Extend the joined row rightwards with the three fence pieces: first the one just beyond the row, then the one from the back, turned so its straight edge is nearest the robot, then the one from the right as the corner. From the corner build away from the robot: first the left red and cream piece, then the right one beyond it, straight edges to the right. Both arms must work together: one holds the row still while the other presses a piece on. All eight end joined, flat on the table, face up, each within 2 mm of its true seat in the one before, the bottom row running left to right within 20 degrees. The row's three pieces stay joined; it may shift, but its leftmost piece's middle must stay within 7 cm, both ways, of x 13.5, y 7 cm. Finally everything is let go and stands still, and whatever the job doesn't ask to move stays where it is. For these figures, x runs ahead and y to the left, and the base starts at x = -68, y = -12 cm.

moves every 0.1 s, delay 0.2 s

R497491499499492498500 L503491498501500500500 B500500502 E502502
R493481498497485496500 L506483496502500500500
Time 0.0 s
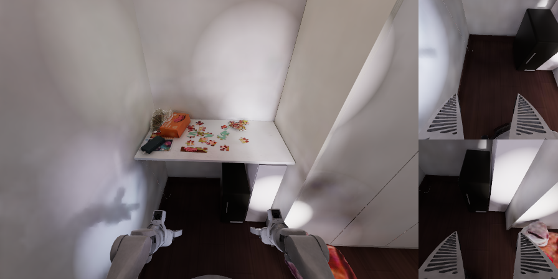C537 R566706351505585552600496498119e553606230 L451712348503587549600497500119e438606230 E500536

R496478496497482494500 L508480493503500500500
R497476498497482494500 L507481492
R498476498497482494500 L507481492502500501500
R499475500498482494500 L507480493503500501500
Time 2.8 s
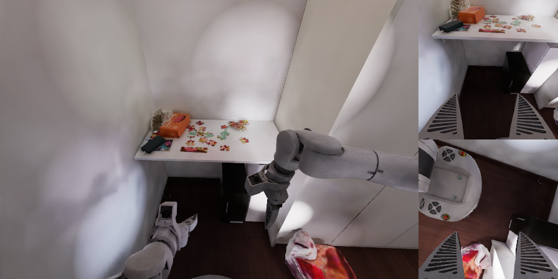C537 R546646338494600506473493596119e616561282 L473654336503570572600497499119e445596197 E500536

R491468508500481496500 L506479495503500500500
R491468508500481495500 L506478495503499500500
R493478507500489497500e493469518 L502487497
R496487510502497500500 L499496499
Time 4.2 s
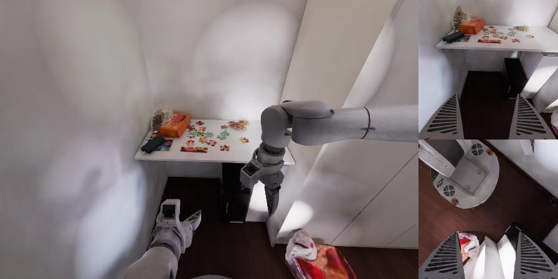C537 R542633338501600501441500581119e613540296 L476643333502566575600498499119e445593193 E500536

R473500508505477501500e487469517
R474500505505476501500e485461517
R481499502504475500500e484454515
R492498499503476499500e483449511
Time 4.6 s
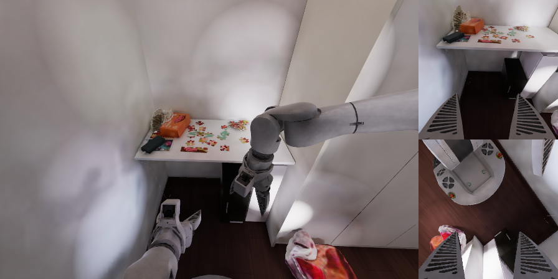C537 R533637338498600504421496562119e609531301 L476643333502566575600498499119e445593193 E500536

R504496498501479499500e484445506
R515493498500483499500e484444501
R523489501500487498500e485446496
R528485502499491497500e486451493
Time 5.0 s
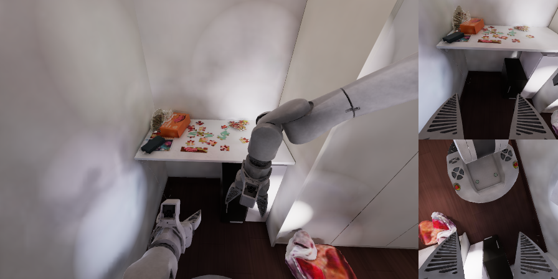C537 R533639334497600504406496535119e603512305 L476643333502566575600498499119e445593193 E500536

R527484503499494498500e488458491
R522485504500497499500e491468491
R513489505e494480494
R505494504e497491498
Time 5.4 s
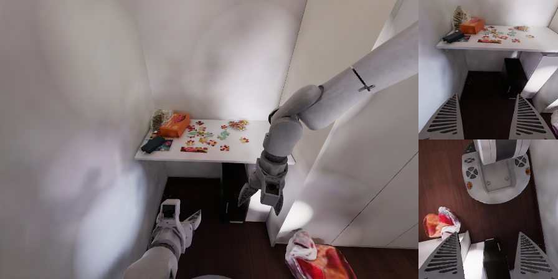C537 R545635332499600500403499524119e599495302 L476643333502566575600498499119e445593193 E500536

R501498502
hold
hold
hold
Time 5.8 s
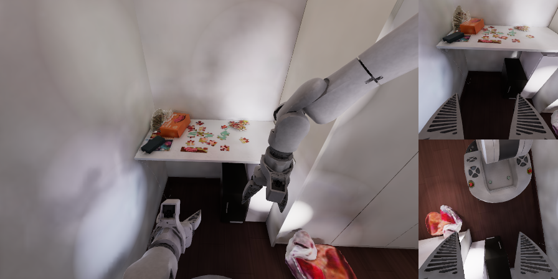C537 R547633333500600501403499523119e598490301 L476643333502566575600498499119e445593193 E498538

E429585
E429585
E474540
E499506
hold
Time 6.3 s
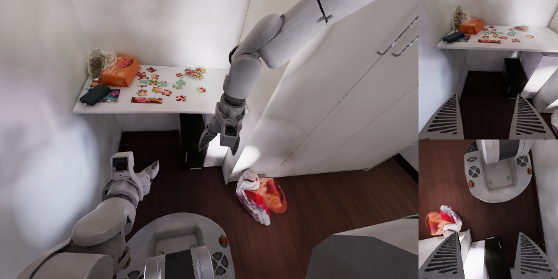C550 R530627340499600501400499504119e586485318 L460637327488566574598498519119e457587183 E486552

B505501501
B510502502
B515502503
B519503503
B520504503
B521505503
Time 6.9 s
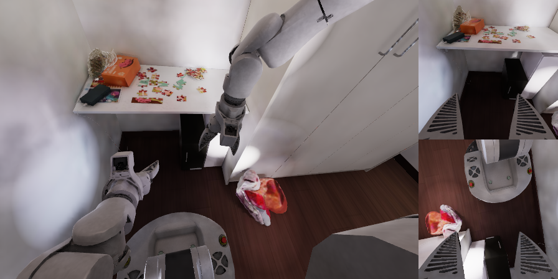C551 R527628340499600501400499503119e583486318 L458638326487566574598498520119e456588182 E486552

B521505503
B521505503
B521505503
B521505503
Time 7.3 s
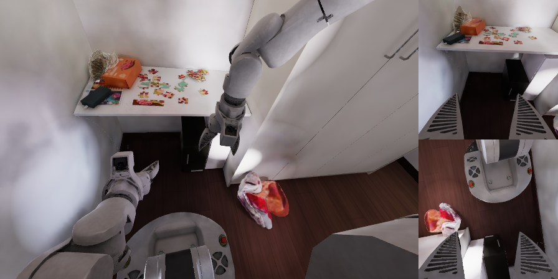C551 R528626344499600501400499503119e584484323 L459636330486566574598498520119e458587186 E486552

B521505503
B521505504
B521505504
B521505503
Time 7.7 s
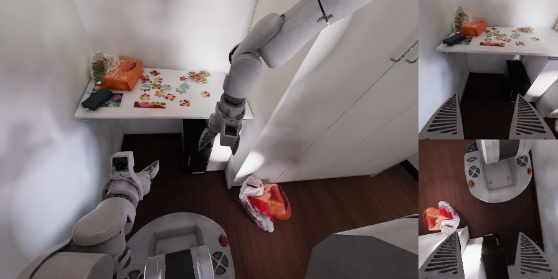C551 R529629342499600501400499505119e585487319 L460639328488566574598498518119e456590184 E486552

B521505503
B521505503
B521505503
B521505503
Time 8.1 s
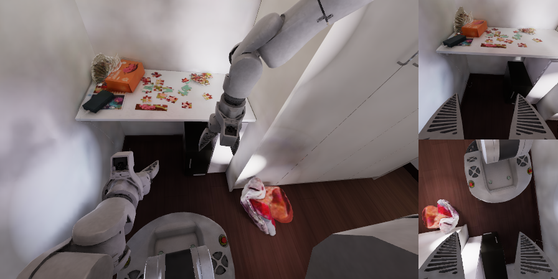C551 R533631342499600501400499503119e589489321 L464641328486566574598498520119e463592184 E486552

B521505503
B521505503
B521505503
B521505503
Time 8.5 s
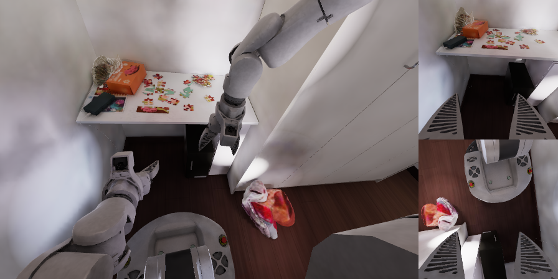C550 R529626341499600501400499503119e586484320 L460636326486566574598498520119e460586182 E486552

B521505504
B521505504
B521505503
B521505503
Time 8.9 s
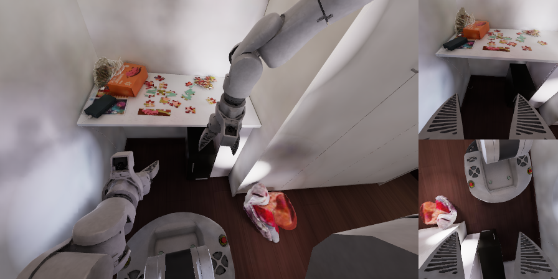C550 R528628342499600501400499503119e584485320 L459638328487566574598498520119e457588184 E486552

B521506503
B521506503
B522506503
B522505503
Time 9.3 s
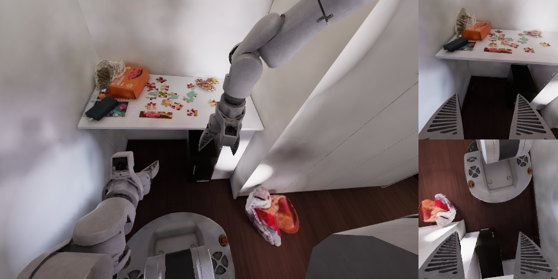C551 R529630338499600501400499504119e585487316 L460640324487566574598498519119e457590180 E486552

B522505503
B521505503
B521505503
B521505503
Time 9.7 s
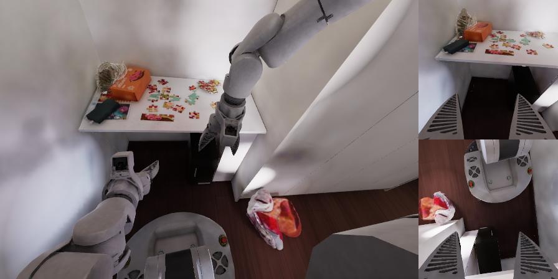C550 R526628340499600501400499503119e583486318 L457638325487566574598498520119e456589181 E486552

B521505503
B521505503
B521505504
B521505503
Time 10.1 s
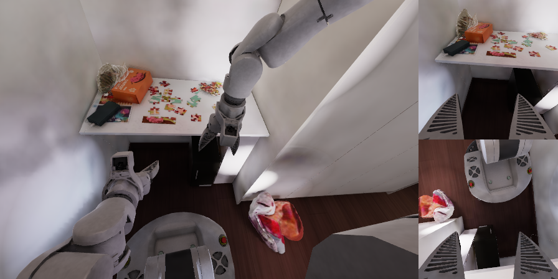C550 R528631341499600501400499503119e584489319 L459641326486566574598498520119e458592182 E486552

B521505503
B521505503
B521505503
B521505503
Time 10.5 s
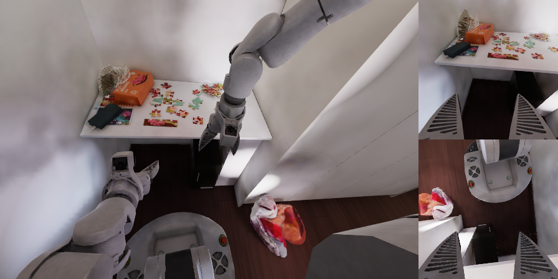C551 R531626343499600501400499504119e587483321 L462636329487566574598498519119e459586185 E486552

B521505504
B521505503
B521505503
B522505503
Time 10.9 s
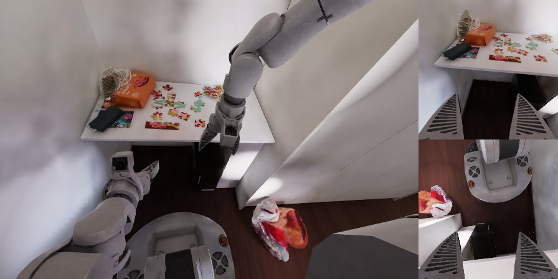C551 R527630338499600501400499505119e582487315 L457640324488566574598498518119e453590181 E486552

B522505503
B522505503
B521505503
B521505503
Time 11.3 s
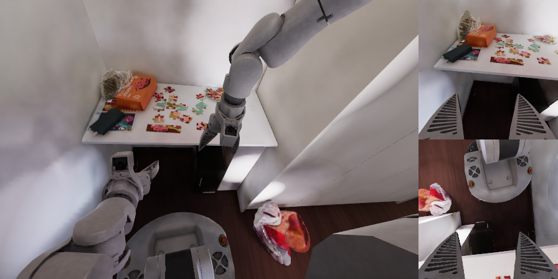C550 R526629342499600501400499504119e582486321 L456639328487566574598498519119e454589184 E486552

B521505504
B521505504
B521505503
B521505503
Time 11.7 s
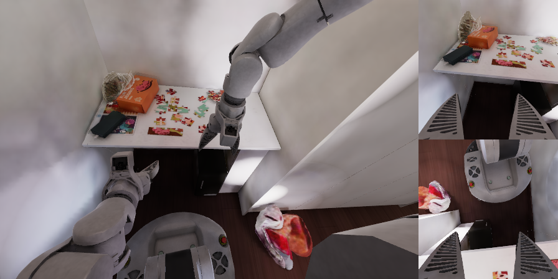C551 R523626337499600501400499503119e579484316 L454636322486566574598498520119e453587179 E486552

B521505503
B521505503
B521505503
B521505503
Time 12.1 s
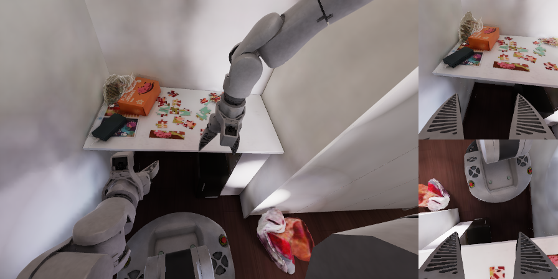C550 R526628338499600501400499503119e582485316 L456638323487566574598498520119e455588179 E486552

B521505503
B521505503
B521505503
B522505503
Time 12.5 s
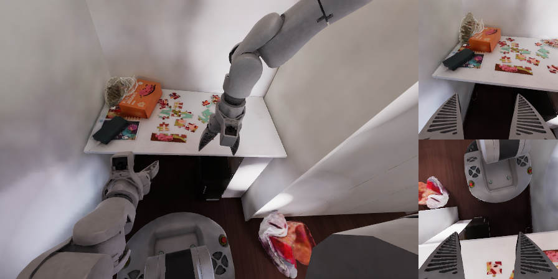C550 R528627341499600501400499503119e584484319 L459637326487566574598498520119e457587183 E486552

B522505503
B522505503
B521505503
B521505503
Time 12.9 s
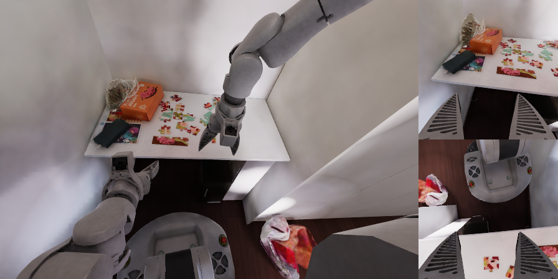C551 R527629339499600501400499504119e583486317 L458639325487566574598498519119e456589181 E486552

B521505503
B521505503
B521505504
B521505504
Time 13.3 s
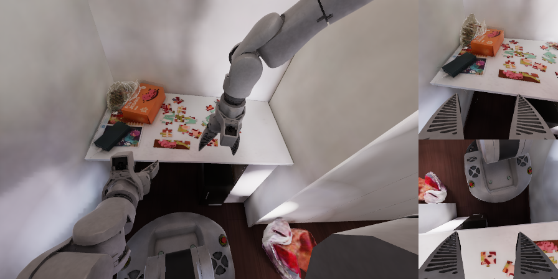C550 R524630342499600501400499503119e580488321 L455640328487566574598498520119e453591184 E486552

B521505503
B522505503
B522505503
B522505503
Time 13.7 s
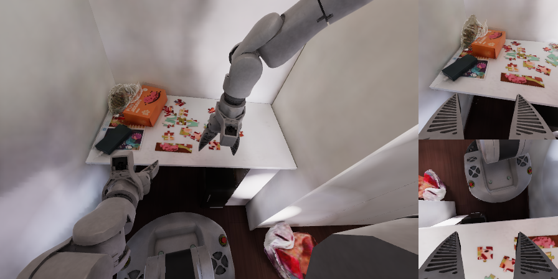C551 R527630337499600501400499504119e583487315 L457640324487566574598498519119e454590180 E486552

B522505503
B521505503
B521505503
B521505503
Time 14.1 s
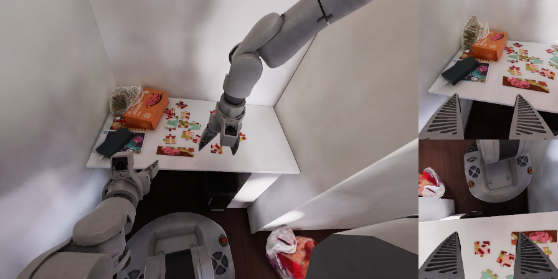C551 R526629338499600501400499503119e582487317 L457639324487566574598498520119e455590180 E486552

B521505503
B521505503
B521505503
B521505503
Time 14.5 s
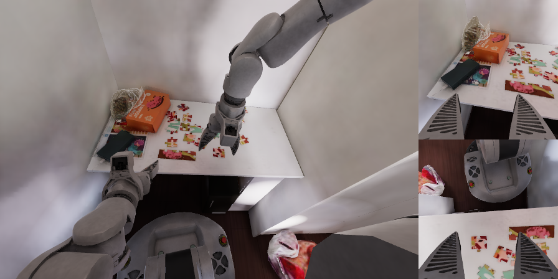C551 R526629342499600501400499504119e582487320 L457639328487566574598498519119e455590184 E486552

B521505504
B522505504
B522505503
B522505503
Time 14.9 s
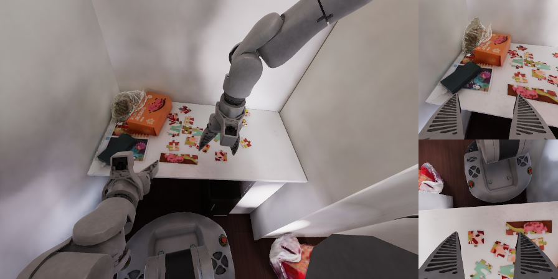C551 R527633340499600501400499504119e583490317 L458643326487566574598498519119e455593182 E486552

B521505503
B521505503
B521505503
B521505503
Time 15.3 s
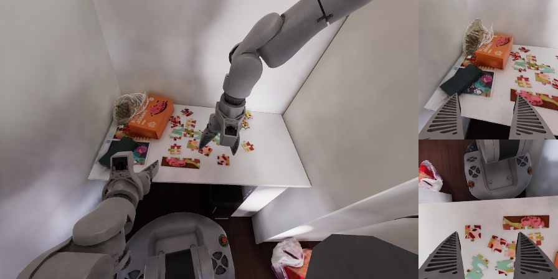C551 R527626341499600501400499503119e583484320 L458636327486566574598498520119e457587183 E486552

B521505503
B517504502
B512503502
B507503501
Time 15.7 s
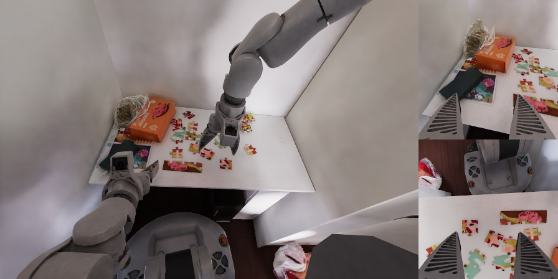C550 R527628341499600501400499504119e583485319 L458638327487566574598498519119e455588183 E486552

hold
hold
hold
hold
